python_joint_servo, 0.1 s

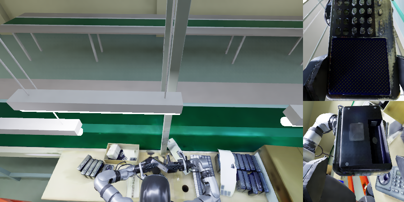R joints -44 -54 20 12 77 69 66, 247 -71 153, -8 99 -10, 48 -5 -88, 80. L joints -76 67 -105 -13 45 10 54, 261 -3 155, 24 -95 20, 48 -7 -87, 70. Camera -96 22 1073, 69 2 -72, 3 -100 0
right.servo_j([-0.775, -0.942, 0.342, 0.203, 1.339, 1.208, 1.143])
right.gripper.move(0.080)
left.servo_j([-1.324, 1.173, -1.825, -0.235, 0.780, 0.179, 0.950])
left.gripper.move(0.070)

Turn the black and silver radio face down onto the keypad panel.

right.servo_j([-0.763, -0.917, 0.326, 0.183, 1.375, 1.219, 1.082])
left.gripper.move(0.030)
